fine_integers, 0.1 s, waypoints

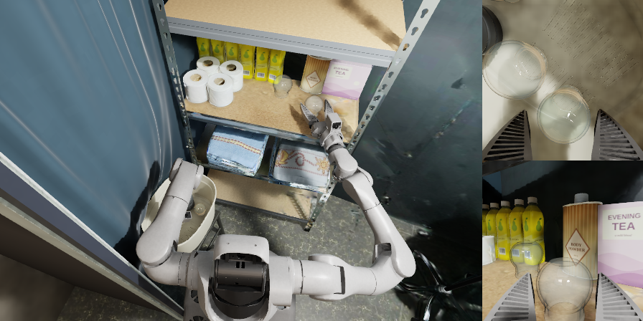R 709 -261 677, 97 24 -4, 24 -97 0, 97. L 348 407 61, 3 30 -95, -93 -33 -14, 105. Camera -182 -8 1538, 56 3 -83, 6 -100 1
70939,-26100,67708,-21321,-2647,-20565,9723,34763,40665,6131,-23567,16289,2070,10484

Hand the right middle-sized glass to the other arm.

70941,-26095,67784,-21290,-2575,-20552,9127,34835,40633,6911,-23546,16340,1993,10556
